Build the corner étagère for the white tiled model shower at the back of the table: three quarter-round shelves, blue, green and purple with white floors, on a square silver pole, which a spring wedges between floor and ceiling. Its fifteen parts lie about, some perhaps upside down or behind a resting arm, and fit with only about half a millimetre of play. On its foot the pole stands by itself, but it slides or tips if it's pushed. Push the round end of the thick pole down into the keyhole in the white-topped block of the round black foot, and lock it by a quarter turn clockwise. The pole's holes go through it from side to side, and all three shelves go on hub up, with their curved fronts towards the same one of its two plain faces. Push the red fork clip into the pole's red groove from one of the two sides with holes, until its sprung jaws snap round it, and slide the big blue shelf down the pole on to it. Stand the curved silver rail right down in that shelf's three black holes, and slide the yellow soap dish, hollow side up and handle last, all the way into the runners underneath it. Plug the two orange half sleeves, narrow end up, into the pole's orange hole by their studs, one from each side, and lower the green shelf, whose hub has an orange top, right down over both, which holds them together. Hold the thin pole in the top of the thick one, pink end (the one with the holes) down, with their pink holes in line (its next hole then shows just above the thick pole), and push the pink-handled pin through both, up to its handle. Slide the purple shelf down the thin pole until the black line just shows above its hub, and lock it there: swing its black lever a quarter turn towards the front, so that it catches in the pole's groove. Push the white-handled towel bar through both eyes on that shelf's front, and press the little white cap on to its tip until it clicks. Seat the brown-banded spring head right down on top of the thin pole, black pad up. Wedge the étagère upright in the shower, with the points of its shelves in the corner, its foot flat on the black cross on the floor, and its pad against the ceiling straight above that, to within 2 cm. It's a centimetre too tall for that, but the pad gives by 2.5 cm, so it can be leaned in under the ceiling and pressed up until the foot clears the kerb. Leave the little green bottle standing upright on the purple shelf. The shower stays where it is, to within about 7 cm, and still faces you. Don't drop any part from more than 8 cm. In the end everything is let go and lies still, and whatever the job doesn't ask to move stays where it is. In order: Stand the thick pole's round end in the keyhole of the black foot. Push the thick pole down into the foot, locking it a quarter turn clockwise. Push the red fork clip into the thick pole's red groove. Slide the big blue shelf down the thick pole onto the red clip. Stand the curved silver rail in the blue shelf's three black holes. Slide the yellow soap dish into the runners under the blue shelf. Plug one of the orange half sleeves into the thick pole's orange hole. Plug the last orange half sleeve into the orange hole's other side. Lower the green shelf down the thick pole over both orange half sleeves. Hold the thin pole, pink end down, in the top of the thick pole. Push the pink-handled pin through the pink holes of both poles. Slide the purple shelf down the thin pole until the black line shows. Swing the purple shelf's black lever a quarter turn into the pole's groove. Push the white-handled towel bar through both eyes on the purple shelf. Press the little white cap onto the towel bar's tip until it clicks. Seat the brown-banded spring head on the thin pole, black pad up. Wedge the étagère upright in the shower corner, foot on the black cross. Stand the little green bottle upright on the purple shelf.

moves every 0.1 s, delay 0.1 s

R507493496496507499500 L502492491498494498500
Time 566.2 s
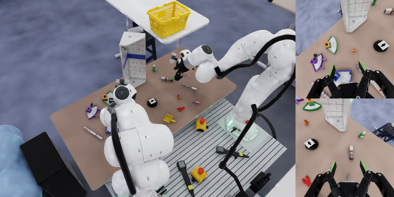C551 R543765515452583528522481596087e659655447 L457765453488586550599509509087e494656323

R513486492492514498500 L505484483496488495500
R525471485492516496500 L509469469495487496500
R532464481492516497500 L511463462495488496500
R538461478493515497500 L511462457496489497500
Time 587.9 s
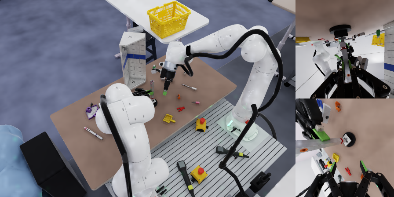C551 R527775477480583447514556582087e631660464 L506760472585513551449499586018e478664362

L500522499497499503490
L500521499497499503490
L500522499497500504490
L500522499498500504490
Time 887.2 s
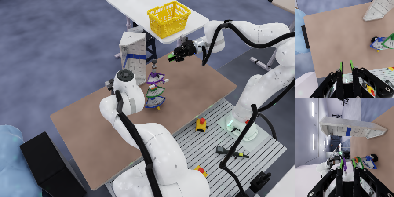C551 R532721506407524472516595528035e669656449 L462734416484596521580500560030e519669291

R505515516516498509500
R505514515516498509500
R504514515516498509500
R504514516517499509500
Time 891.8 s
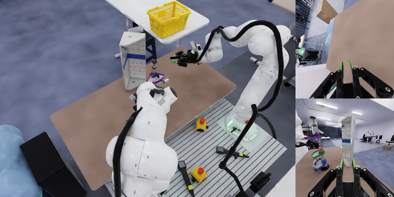C551 R539742529401498485485492599035e648657467 L468761413423564495541555573030e495656318

L510504518512507517500e500498528
L514503521514509516500e503499528
L518503522516511515500e506500526
L522502521517512513500e509501524
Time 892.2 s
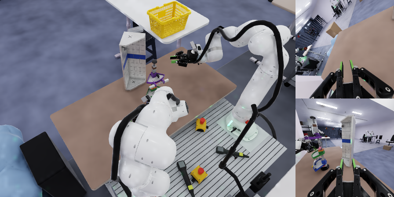C551 R539742529401498485485492599035e648657467 L476762423410539520539547579030e497656330

L525502522517514511500e511502522
L528501522517515508500e512503520
L531502521518516506500e514504518
L534503519517516504500e515504517
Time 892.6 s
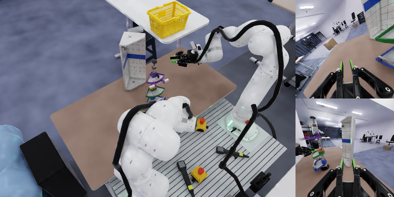C551 R539742529401498485485492599035e648657467 L487762432414522545550533580030e501657338

L536504517516517503500e517505516
L538503514515517501500e517505513
L537503511513516500500e516505510
L536503508512516499500e516505508
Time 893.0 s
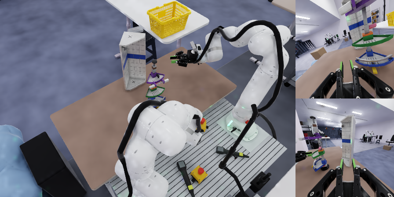C551 R539742529401498485485492599035e648657467 L504763438428507569569516570030e508659343

L534504506511515498500e516505507
L531505504509514498500e515505505
L527504503507512498500e512504504
L523504502506510498500e510504503
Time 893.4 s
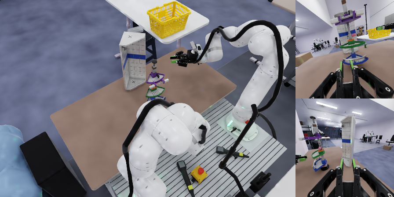C551 R538742529401498485485492599035e648657467 L519765441445498583583505555030e514661346

L517504500504508498500e507503502
L512503500503506498500e505502501
L506501500501503499500e502500499
Le501500499
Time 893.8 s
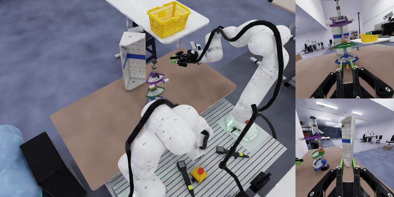C551 R538742529401498485485492599035e648657467 L525766441452496588588500548030e517662347

hold
L499501499
L499501499
L499501499
L498501499
L498501499
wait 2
L493500510
L487499521
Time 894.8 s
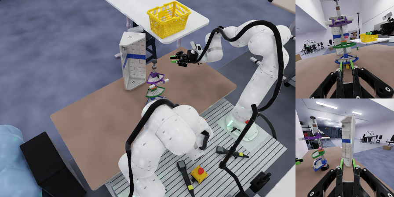C551 R538742529401498485485492599035e648657467 L524766442452496588588500548030e516662347

L485499527
L489500523
L495501516
L497501508
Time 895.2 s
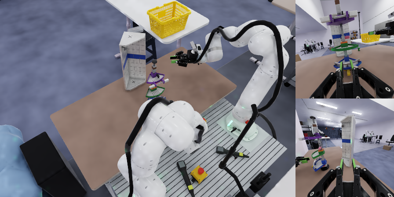C551 R538742529401498485485492599035e648657467 L519765451452496588588500548030e515662349

L496501508
L496500508
L495500510
L496501508
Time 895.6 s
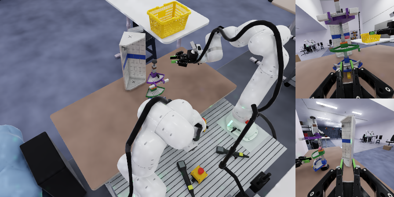C551 R538742529401498485485492599035e648657467 L517765454452496588588500548030e515662351

L498501507
L498501507
L497500508
L497500506
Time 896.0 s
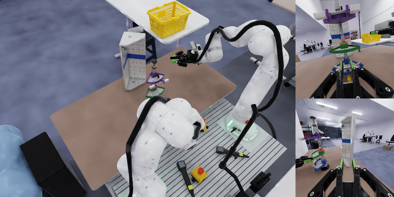C551 R538742529401498485485492599035e648657467 L516765457452496588588500548030e515663352

L499501503
hold
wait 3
L496500508
L492499516
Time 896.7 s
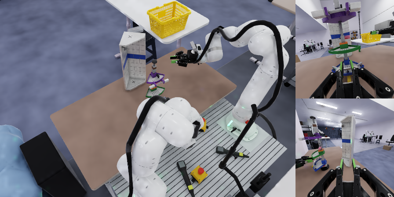C551 R538742529401498485485492599035e648657467 L515765458452496588588500548030e514663353

L488499521
L489500519
L495500510
L496500509
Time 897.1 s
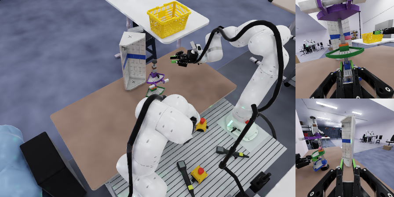C551 R538742529401498485485492599035e648657467 L511765465452496588588500548030e514664355

L495499510
L493500512
L495500508
L498500506
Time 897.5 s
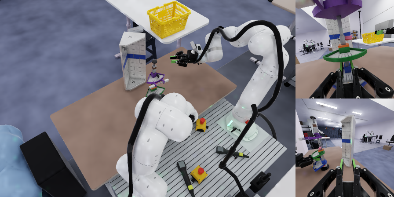C551 R538742529401498485485492599035e648657467 L509765469452496588588500548030e513664357

L497500506
L496500506
L497500506
L497500505
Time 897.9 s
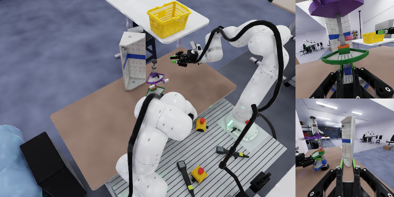C551 R538742529401498485485492599035e648657467 L508764471452496588588500548030e513664358

L497500505
L498500503499500500470
L500500501499500500470e495499501
L500500500500500500474
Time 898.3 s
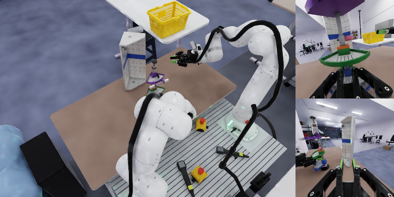C551 R538742529401498485485492599035e648657467 L507765472452497588588501548018e513665358

L499499500500500499482
L500499500500500500482
L500499500500500500482
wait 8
L500492500
L500485500
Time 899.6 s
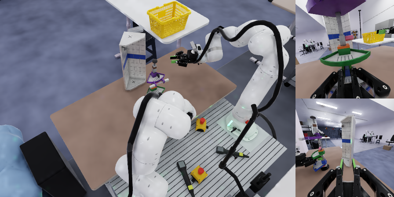C551 R538742529401498485485492599035e648657467 L507765472452497588588500548018e511664357

L498481502498499498490
L496481505496498497490
L495488507493497496490
L496491509493496496490
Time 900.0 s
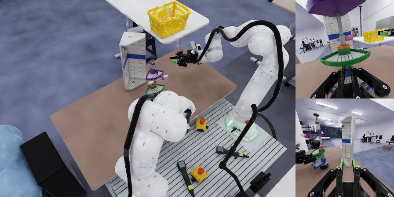C551 R538742529401498485485492599035e648657467 L506760473451506587587500550018e507661353

L497494509493496495490
L496493509493496495490
L495492508493497496490
L495492508493497496490
